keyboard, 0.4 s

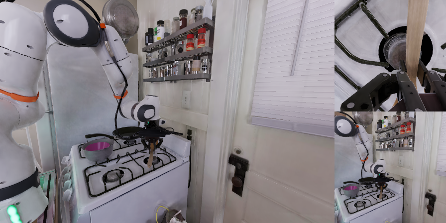R -83 380 712, 0 100 7, -100 0 -4, 21. Camera 442, 0 18 98, 100 -3 0

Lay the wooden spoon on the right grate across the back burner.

> x18
